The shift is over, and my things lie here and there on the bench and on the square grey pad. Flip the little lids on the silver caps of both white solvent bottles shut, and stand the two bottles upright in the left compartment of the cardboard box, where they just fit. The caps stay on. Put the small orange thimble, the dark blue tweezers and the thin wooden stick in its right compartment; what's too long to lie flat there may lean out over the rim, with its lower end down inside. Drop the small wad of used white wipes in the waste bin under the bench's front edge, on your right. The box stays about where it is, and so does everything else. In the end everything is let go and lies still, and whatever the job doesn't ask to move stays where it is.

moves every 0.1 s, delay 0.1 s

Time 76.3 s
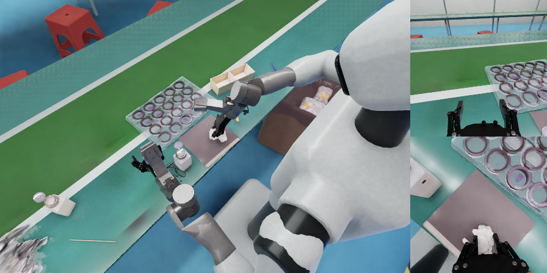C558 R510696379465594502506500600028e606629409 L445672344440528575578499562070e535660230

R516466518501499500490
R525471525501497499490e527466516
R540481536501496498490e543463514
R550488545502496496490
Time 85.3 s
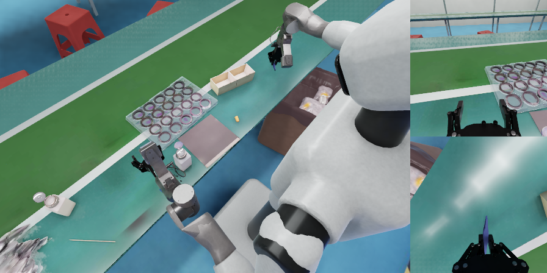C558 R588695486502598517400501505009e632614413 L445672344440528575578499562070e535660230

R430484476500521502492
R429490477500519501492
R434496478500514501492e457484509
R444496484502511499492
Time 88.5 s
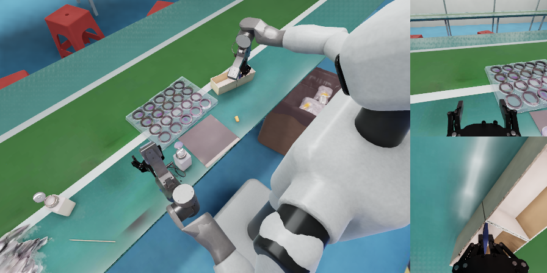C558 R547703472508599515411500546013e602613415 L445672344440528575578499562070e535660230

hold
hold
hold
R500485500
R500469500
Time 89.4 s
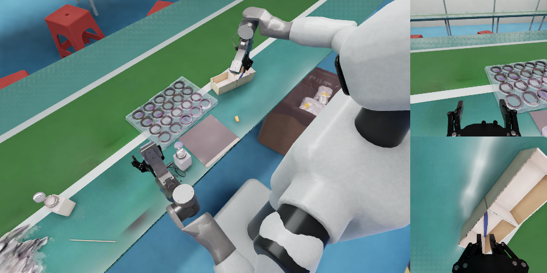C558 R546690466507599515409500541016e609608417 L445672344440528575578499562070e535660230

R493500438498475499518
R492502438497472500518
R492507437497475500512
R493512435498479500500
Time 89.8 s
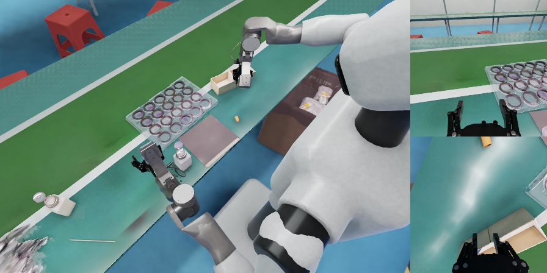C558 R542690443502599513400501509031e617604417 L445672344440528575578499562070e535660230

R493517433498482500500e498497501
R493518433497485500500e491496501
R493514441498486500500
R493512448499485500500
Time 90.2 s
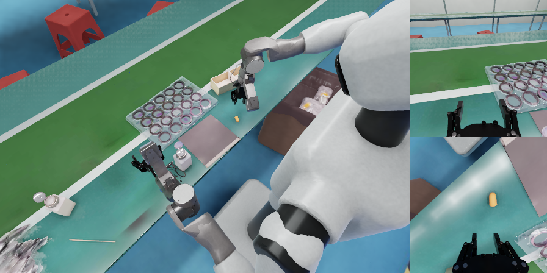C558 R539696417498599510401500485032e616604417 L445672344440528575578499562070e535660230

R496510463499489500500
R498508473498493499500
R499503488499497500500e492493501
R500502495e495492501
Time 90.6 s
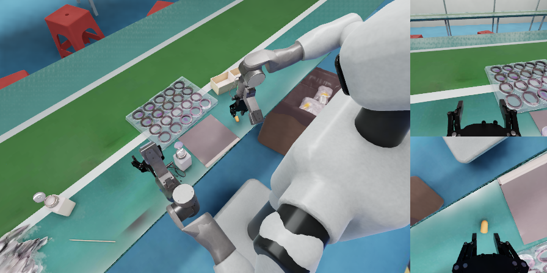C558 R537699403497600508404500472032e613605417 L445672344440528575578499562070e535660230

R500499502
hold
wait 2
R500508501501501500500
R500517501500502500500
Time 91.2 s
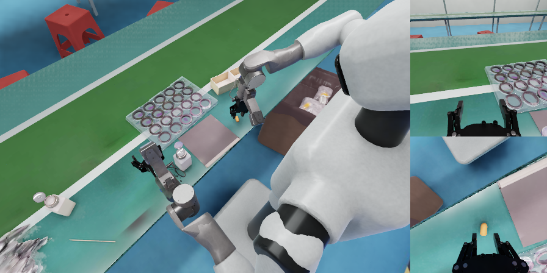C558 R537699403497600508404499471032e611604418 L445672344440528575578499562070e535660230

R502521500
R503519500
R502512499500500499493e492497500
R502507499500500499493e492493501
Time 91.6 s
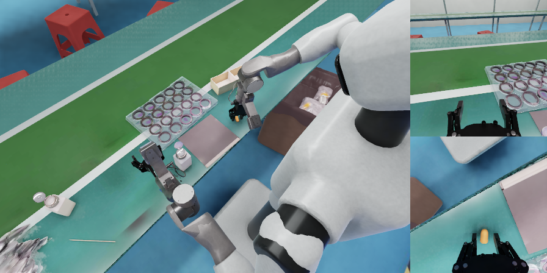C558 R537706403497600508404499473032e610605417 L445672344440528575578499562070e535660230

R500501501501500500477
R500500501501500500481
R500500500500500500489
R500500500500500500495
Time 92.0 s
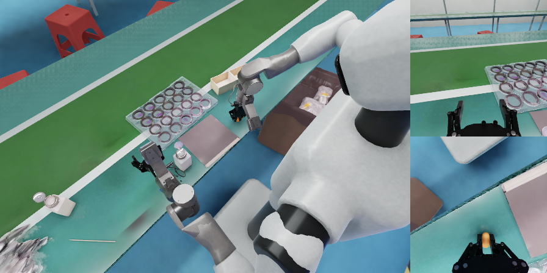C558 R537707403497600509404500473014e608604417 L445672344440528575578499562070e535660230

R500500500500500500495
R500500500500500500495
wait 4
R500487501
R500474502
R500473513500498501490
R502481523500496501490
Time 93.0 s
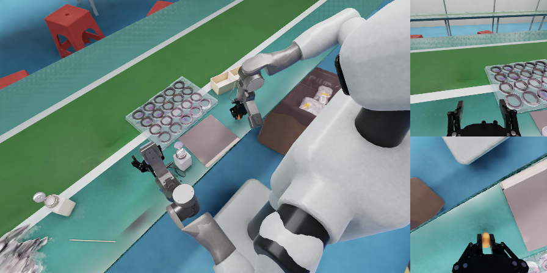C558 R538701404498600508404500472014e610601418 L445672344440528575578499562070e535660230

R508486544501496500504
R511486559501496500500e517485500
R513485569502497501490e516486500
R514485569502497501490
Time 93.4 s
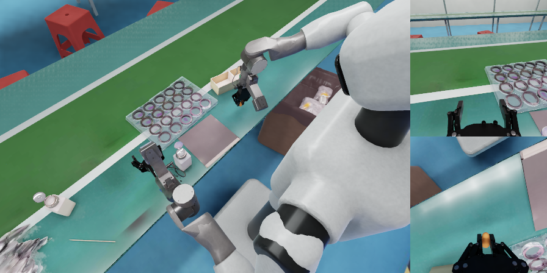C558 R541696421497600508407500464014e616597418 L445672344440528575578499562070e535660230

R514486569501497500504
R514486569501497500500
R513487568501498500490
R512488564501497501490
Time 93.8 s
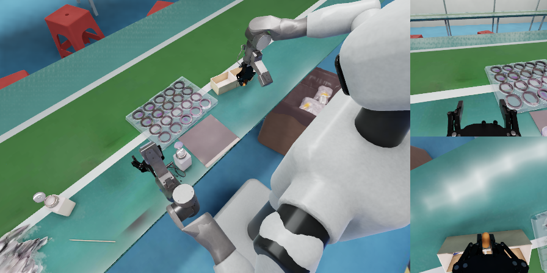C558 R546690448496600508409500458014e618594418 L445672344440528575578499562070e535660230

R509492551501497501504
R508497539501498500500
R504509522500499500490
R502517512
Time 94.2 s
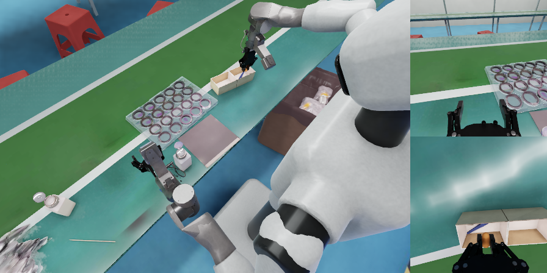C558 R549688467495599509411500454014e613595418 L445672344440528575578499562070e535660230

R502525503500500499504
R501528500
R501528498499500500490
R502527498
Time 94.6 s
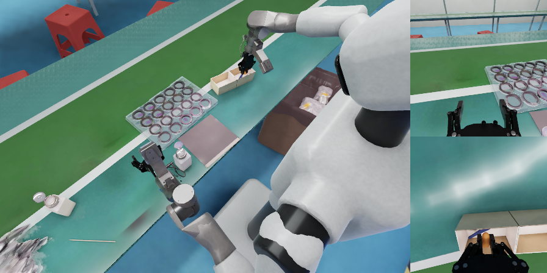C558 R549697469495599510411500454014e610599418 L445672344440528575578499562070e535660230

R502522499500500499504
R501518499
R501511499500500500490
R502506499
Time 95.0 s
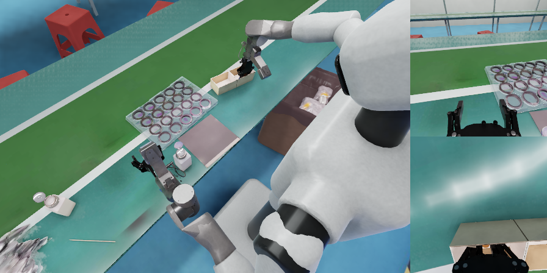C558 R549704469495599509411500454014e607603417 L445672344440528575578499562070e535660230

R502502500500500499504
R501502500
R501502499500500500490
R502502499
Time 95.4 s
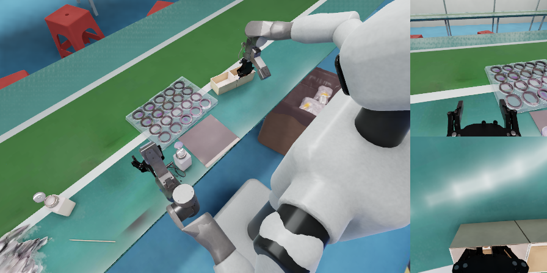C558 R549704469495599510411500454014e607603417 L445672344440528575578499562070e535660230

R502501499499500500504
R502501499
R501502499500500499490
R500502499
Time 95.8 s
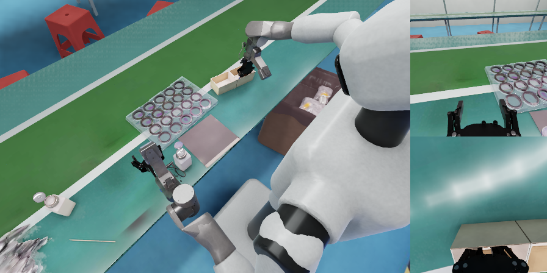C558 R550704469495599509411500454014e607603417 L445672344440528575578499562070e535660230

R500502499500500500504
R501501499
R501501499500500500490
R501501499
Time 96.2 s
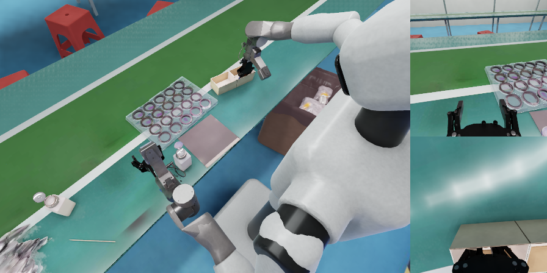C558 R549705469495599510411500454014e607603417 L445672344440528575578499562070e535660230

R501501500500500500504
hold
R501501500500500500490
hold
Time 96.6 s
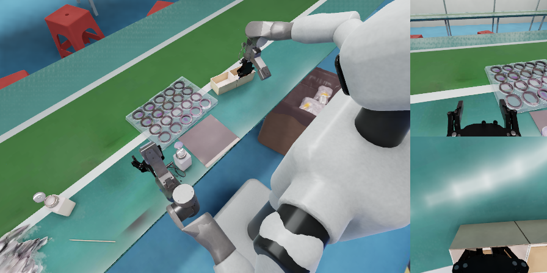C558 R549705469495599510411500454014e607603417 L445672344440528575578499562070e535660231

R501501500500500499514 L486501492497496496500
R501501499500500499510 L472501484494492492500
R501486499499500500507 L452496474493487489500
R500472498 L442495468492485487500
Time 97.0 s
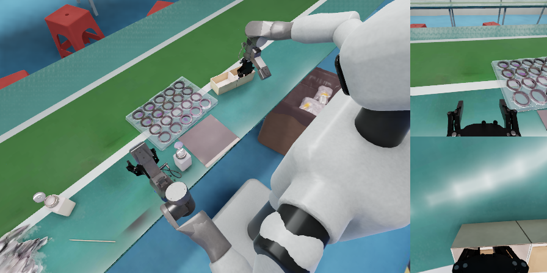C558 R550704469495599509411500454022e607603418 L438674339438538569573496568070e531662235

R499459500500503501500 L435494465490483485500
R497455497499506501500 L434494465490482484500
R496464493495521502500 L434492467490482484500
R496475492491534502500 L435494467489481483500
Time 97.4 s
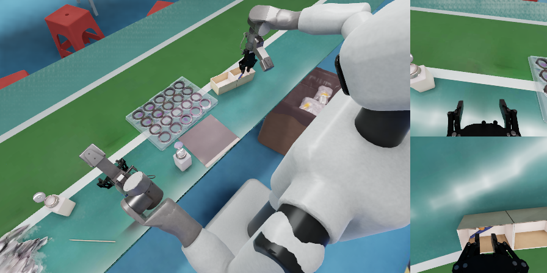C558 R550690467496600507407498463022e612597418 L415675325437562547554492584070e516664249

R499482490489538501500 L430497460485481482500e403450494
R498483489490539501500 L423499452482479479500e403438505
R497483488490538501500 L419497447484480482500e414435507
R497483487489538501500 L421494446487483486500e429435508
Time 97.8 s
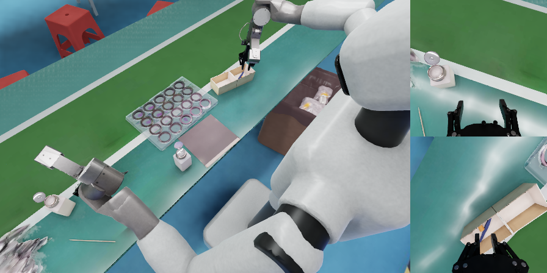C558 R549682462494600494402495519022e613594418 L396677316445579527536494593070e491652251

R497485489491533502500 L442490459492489494500
R498487490492527502500 L470497482497496496500
R499491492494519501500e507490499 L487500493
R499494496497512501500e503489499 L495499496e492486490
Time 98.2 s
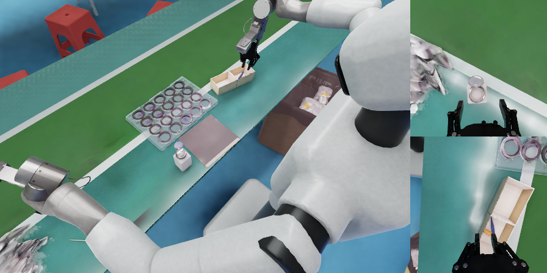C558 R547677457487598485420499560022e617593418 L376675303451586512524500597070e473636254

R501497500500505499500 Le495490489
R501498500 L499499496
hold
hold
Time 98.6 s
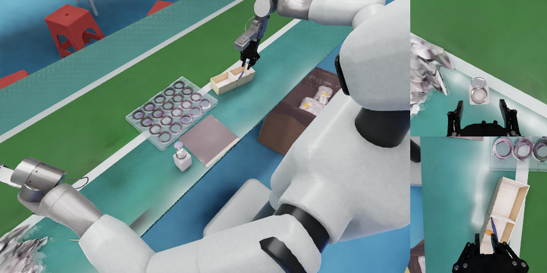C558 R547676457486598485425500566022e617590418 L376675302452587512523500597070e472633251

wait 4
L494510500
L489519499
L491526497
L494528498e496492496
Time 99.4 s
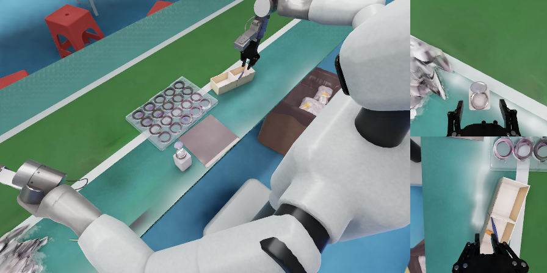C558 R547676457487598485425500566022e617590418 L373679303451586512524500597070e471632252

L498525499e497493495
L499520496
L499516498
L500515498
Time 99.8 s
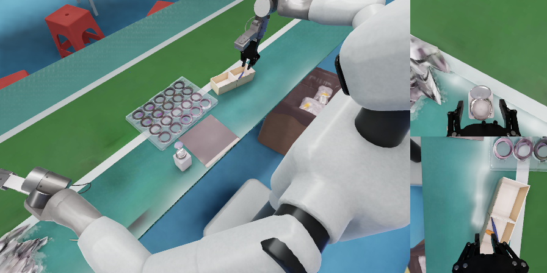C558 R547676457487598485425500566022e617590418 L372688302451586512523500597070e470630251

L501511500500500500495
L501506500500500500495
L501503500500500500470e498495498
L501502501500500499472e498495498
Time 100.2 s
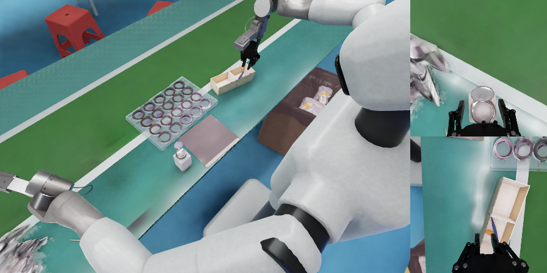C558 R547676457487598485425500566022e617590418 L372691302451586512523499597061e470630251

L499500499499500500482
L499499499499500500490
L500499500500500500490
L500499501500500500490
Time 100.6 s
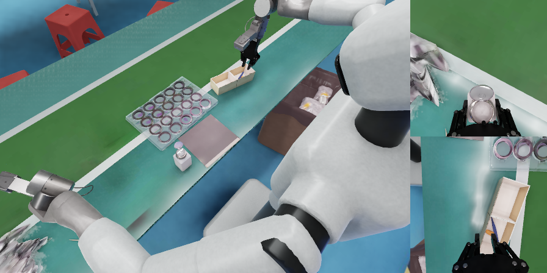C558 R547676457487598485425500566022e617590418 L372691302452587511523500597050e470629250

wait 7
L501488501
L503475502
L514474513501503501490
L525481520501506501490
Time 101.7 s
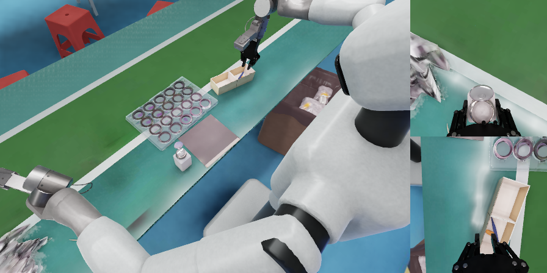C558 R547676457487598485425500566022e617590418 L374686303452587511523501597050e470629249

L543491531500510500490e506504484
L552494536500511500490e506504484
L557496540499512501490
L558497540500512500490
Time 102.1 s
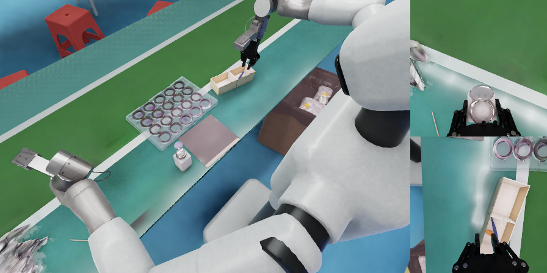C558 R547676457487598485425500566022e617590418 L390681315453587517535500594050e472631245

L559496542500512500490
L558496541500512500490e499499501
L559496543500512500490e496495504
L557495539499512501490
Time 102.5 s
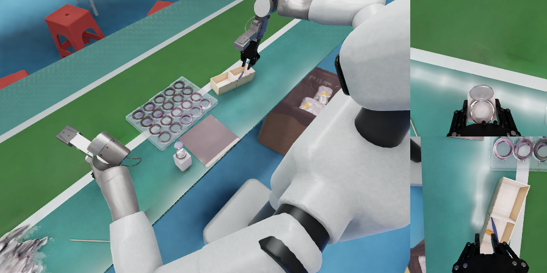C558 R547676457487598485425500566022e617590418 L413679332457587524549500587050e474634245

L558494541500512500490
L560495543501512499490
L559496543501512500490e491491521
L559496541500512500490e484478523
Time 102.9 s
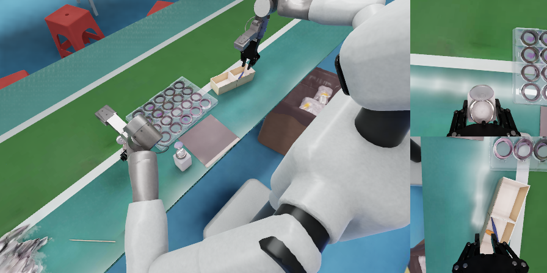C558 R547676457487598485425500566022e617590418 L435677348461587531562500579050e473634252

L558497539499512500490
L557497540500512501490
L559499540500512501490
L560500539500512500490e495482542
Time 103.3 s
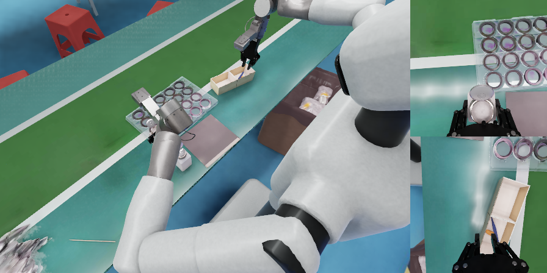C558 R547676457487598485425500566022e617590418 L458676364466587537573500568050e468628264

L559501538500511500490
L558503537500510501490
L561507533499510500490e509490547
L562509531499509500490
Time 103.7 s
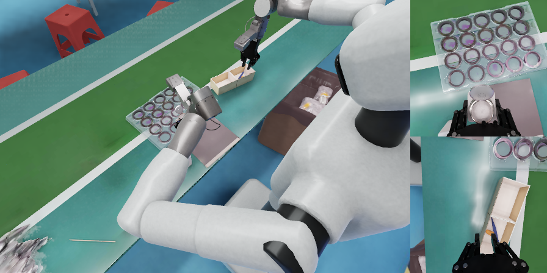C558 R547676457487598485425500566022e617590418 L482677379472587541582499557050e469624281

L559511526500507501490
L557514520500505501490
L543515513499503500490e515491532
L531513509499502500490e511490524
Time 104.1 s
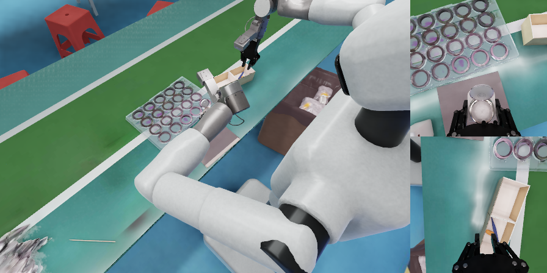C558 R547676457487598485425500566022e617590418 L505681389475587544587499550050e475622297

L514516505
L508520502
L501520499
L502518499e500491505
